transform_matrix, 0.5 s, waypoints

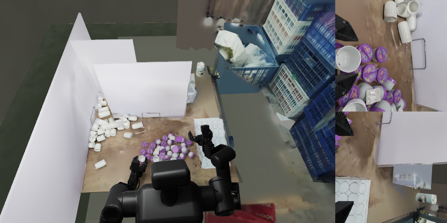R 478 -229 223, 81 11 -57, 13 -99 0, 108. L 348 174 68, 84 -17 -51, -21 -98 -1, 60. Camera -109 13 1417, 53 -3 -85, -5 -100 0
right matrix: 0.565 0.135 0.814 0.478 0.076 -0.991 0.111 -0.229 0.822 0.000 -0.570 0.223; gripper: 0.108
left matrix: 0.498 -0.209 0.842 0.348 -0.117 -0.978 -0.173 0.174 0.859 -0.013 -0.511 0.068; gripper: 0.060

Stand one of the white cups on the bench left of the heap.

left matrix: 0.499 -0.210 0.841 0.349 -0.112 -0.978 -0.178 0.173 0.860 -0.005 -0.511 0.067; gripper: 0.050
